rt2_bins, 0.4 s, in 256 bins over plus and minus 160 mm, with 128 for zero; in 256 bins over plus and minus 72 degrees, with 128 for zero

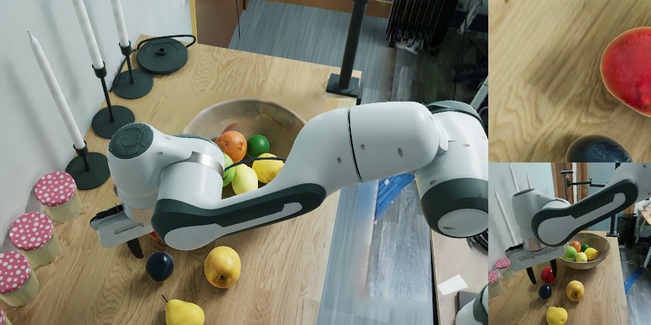R 708 37 111, 0 -1 -100, -83 -55 0, 72. Camera 455 521 1087, 10 -59 -80, -99 -16 0

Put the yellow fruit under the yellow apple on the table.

0 75 68 161 129 129 157 3
